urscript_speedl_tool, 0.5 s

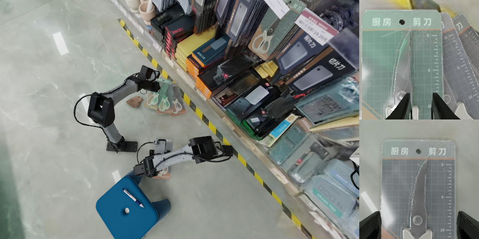R -130 873 82, 1 89 45, 100 1 -4, 69. L -176 876 521, 34 86 37, 91 -20 -36, 20. Camera 957, -3 95 31, 100 3 0

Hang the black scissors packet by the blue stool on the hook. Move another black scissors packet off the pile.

speedl(in_tool([-0.002, 0.000, 0.005, 0.00, 0.00, -0.01]), a=5) # right
rq_move(68) # right
speedl(in_tool([0.000, -0.001, 0.000, 0.00, -0.01, 0.00]), a=5) # left
rq_move(202) # left
